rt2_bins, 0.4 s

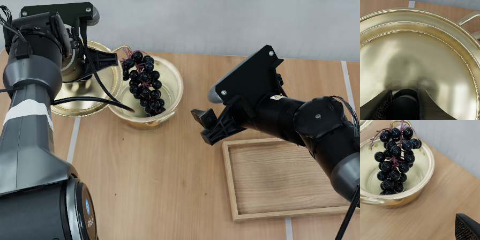R 323 10 168, 53 57 -63, 73 -68 0, 84. L 373 267 154, 41 10 -91, 19 -98 -2, 22. Camera -1 47 707, 46 4 -89, 8 -100 0

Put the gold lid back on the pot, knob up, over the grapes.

0 128 128 128 128 128 128 37 139 86 129 133 116 110 226
